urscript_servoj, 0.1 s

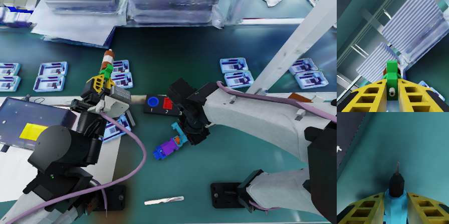R joints 38 91 48 -47 -1 97, 192 -78 27, 0 1 -100, -86 -51 -1, 26. L joints -31 29 10 25 -23 47, 261 150 250, 99 -13 9, -3 -71 -71, 12. Camera 22 2 590, 41 -1 -91, -2 -100 0
servoj([0.6646, 1.5811, 0.8372, -0.8206, -0.0095, 1.6954]) # right
rq_move(185) # right
servoj([-0.5401, 0.5023, 0.1685, 0.4316, -0.4007, 0.8284]) # left
rq_move(224) # left

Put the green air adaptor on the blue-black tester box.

rq_move(137) # right
rq_move(255) # left
